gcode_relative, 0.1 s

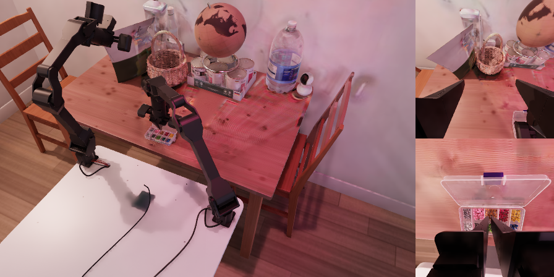R 270 117 46, 3 6 -100, 5 -100 -6, 3. L 356 326 355, 78 4 -63, 7 -100 2, 86. Camera -538 -499 1019, 62 30 -72, 43 -90 0

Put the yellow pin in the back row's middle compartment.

T1 G91 G1 X-0.5 Y-0.3 Z-5.0 A0.0 B0.0 C0.0 S0.0
